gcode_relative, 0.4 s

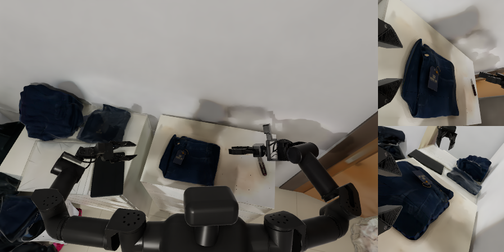R 434 -158 138, 15 89 -43, 53 -44 -72, 45. L 419 345 144, 27 -85 -45, -95 -16 -27, 47. Camera -47 45 1243, 49 2 -87, 3 -100 0

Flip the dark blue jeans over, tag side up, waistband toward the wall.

M2
